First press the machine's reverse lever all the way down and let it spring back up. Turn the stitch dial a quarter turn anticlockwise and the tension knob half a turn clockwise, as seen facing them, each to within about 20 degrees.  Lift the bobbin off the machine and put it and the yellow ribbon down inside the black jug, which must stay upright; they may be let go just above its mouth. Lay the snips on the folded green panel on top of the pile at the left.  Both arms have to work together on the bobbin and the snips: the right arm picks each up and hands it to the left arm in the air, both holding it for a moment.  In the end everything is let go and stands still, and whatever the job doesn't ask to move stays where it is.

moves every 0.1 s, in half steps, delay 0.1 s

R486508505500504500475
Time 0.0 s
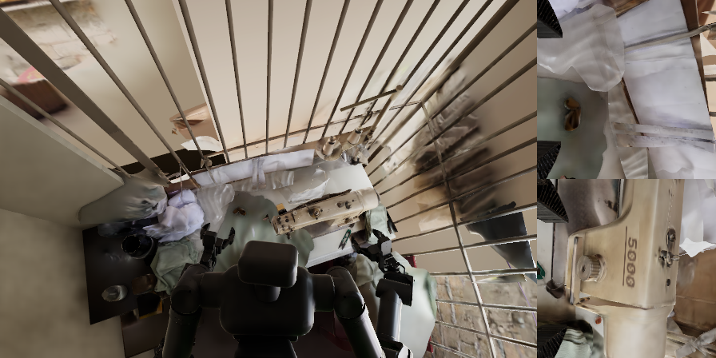C570 R614821301477562575595498531106e590748184 L444820311514558580598502482105e424751181

R471514511502508502475
R457518514502508504460
R459520516502508504466
R459518516502508504460
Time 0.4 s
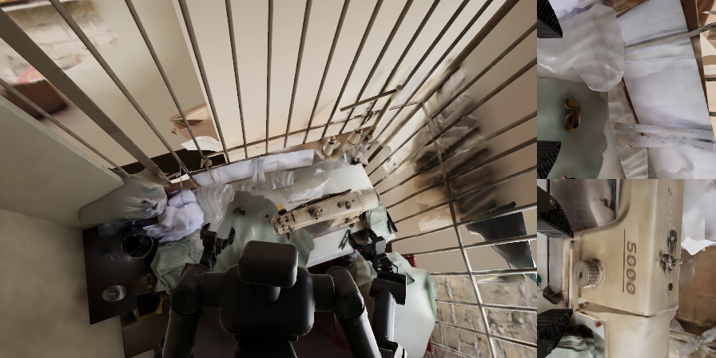C570 R609824303481561577597499525073e587750183 L444820311514558580598502482105e424751181

R459518516502508502466
R458520520502508502460e490508503
R456524523502508504466e497510506
R457538534502504504468
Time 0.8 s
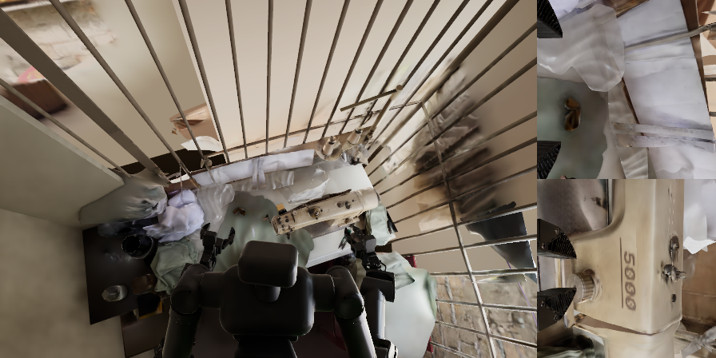C570 R603829306486560579598499519027e584753184 L444820311514558580598502482105e424751181

R463548550502502502480
R476548539500500502492
R486544525
R497542510
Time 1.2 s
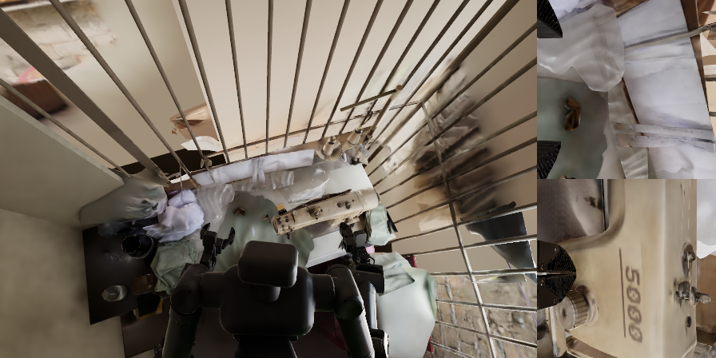C570 R597837313486559580599501517000e583759190 L444820311514558580598502482105e424751181

R496542504e512510519
R498542502e514508519
R497550494
R499540494
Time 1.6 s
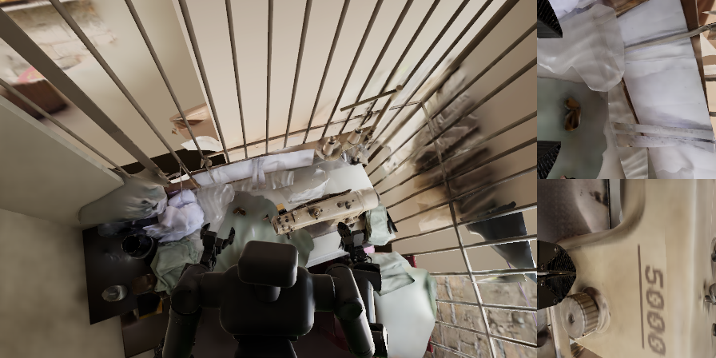C570 R596843315485558580598500518000e585761193 L444820311514558580598502482105e424751181

R502532496
R502522496
R499514494
R499508494
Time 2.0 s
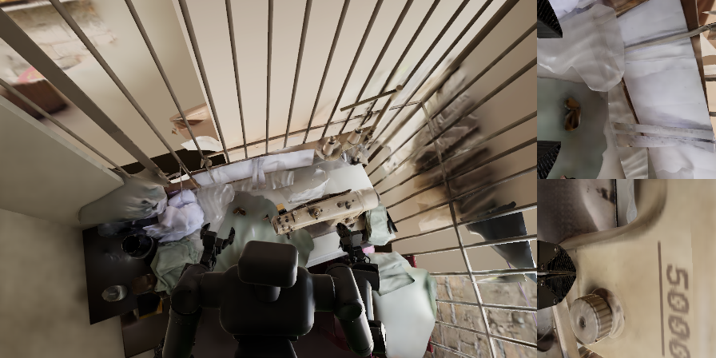C570 R596849315485558580598501518000e584763196 L444820311514558580598502482105e424751181

R499508494
R500508496
R500508496
R499506494
R500504496
R500504496
R500504496
R500504496
R500504496
R500504496
R500504496
R500504496
R500504496
R500504496
R500506496
R500510496
R500510496
R500510496
R502510496
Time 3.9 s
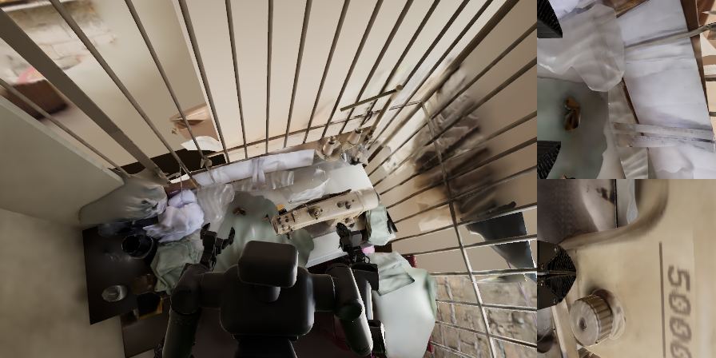C570 R596849315485558580598500518000e584764196 L444820311514558580598502482105e424751181

R501510494
R503508494
R503508494
R503510494
R503510494
R503508494
R503508494
R503508494
R503508494
R503510494
R503484492
R503458488
R505440485500500498514
R508438481500500498506
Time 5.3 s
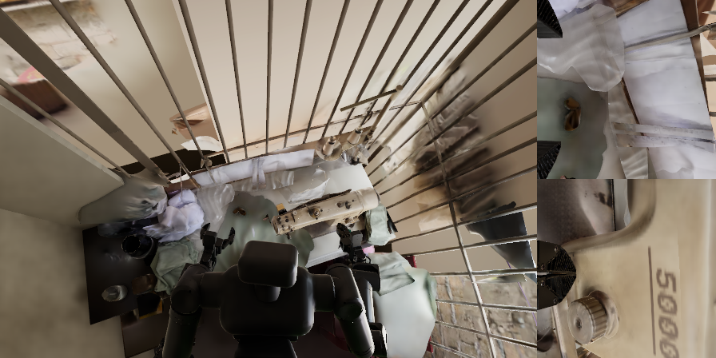C570 R596844314485559580598501517001e585761193 L444820311514558580598502482105e424751181

R524452463493498515513
R540462454489492531510
R559464488485488546525
R562472518478486559521
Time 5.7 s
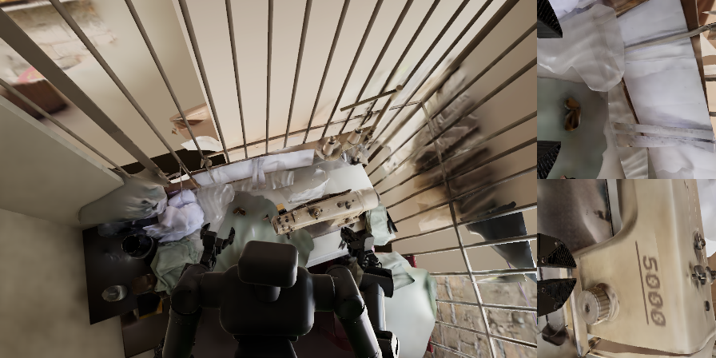C570 R600837306472561574596520520014e591755191 L444820311514558580598502482105e424751181

R566468542478486563532
R565468544478486564523
R554476537483490550523
R542482534487492535514
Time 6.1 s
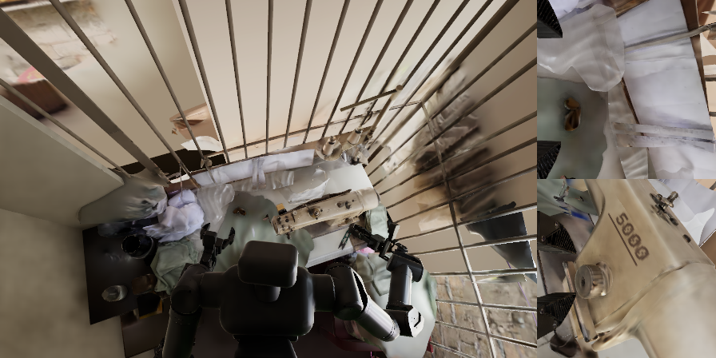C570 R611833309438552559574564522046e609754212 L444820311514558580598502482105e424751181

R518488522494496519509
R510492517
R501492510
R501492508
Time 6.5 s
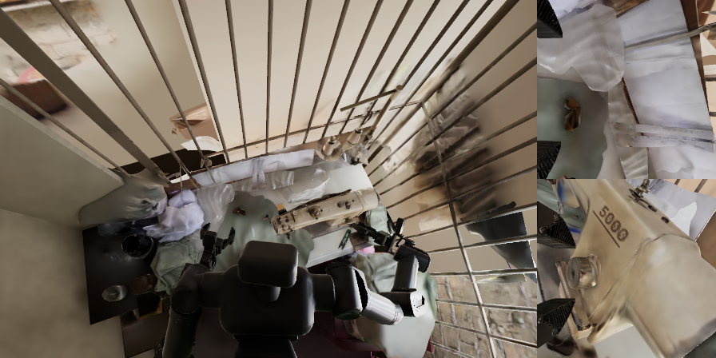C570 R614832312431547555565574519057e614754225 L444820311514558580598502482105e424751181

R501492508
R501492508
R501492506
R500494504
R500496502
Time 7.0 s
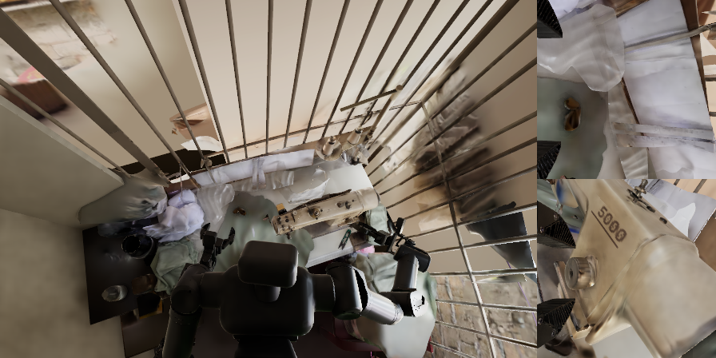C570 R614831312431546555565574520057e614754225 L444820311514558580598502482105e424751181

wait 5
R487508511
R476516521
R468520523
R470522521
